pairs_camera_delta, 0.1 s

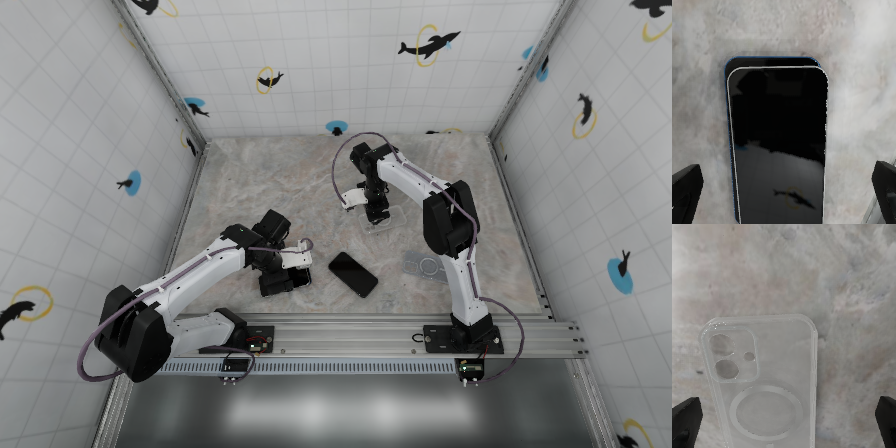R 112 -43 939, 1 49 87, -24 -85 48, 92. L -141 141 829, 24 44 86, 27 83 -50, 92. Camera 852, -4 -49 -87

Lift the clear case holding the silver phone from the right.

R: position x=+26 y=-11 z=-19 rotation rx=+1.0 ry=+4.7 rz=+11.1 grip=+1 | L: position x=+4 y=-6 z=+2 rotation rx=+0.1 ry=+0.3 rz=-0.3 grip=+1
